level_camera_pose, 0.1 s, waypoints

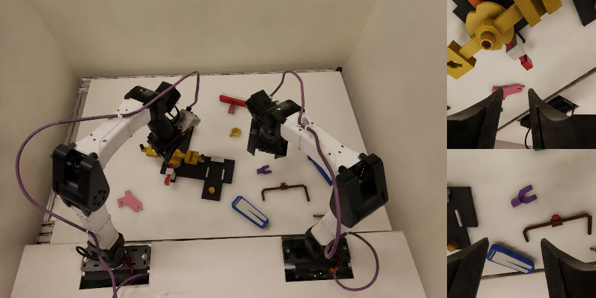R 125 799 455, 5 94 33, 99 1 -17, 63. L -192 797 443, 14 99 1, 69 -9 -72, 31. Camera 945, -1 86 51, 100 1 0
R531700364505594533599501483063 L452699361514599501569491428031

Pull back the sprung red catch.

R531700364504595532599501484063 L452701358508600505587496451031
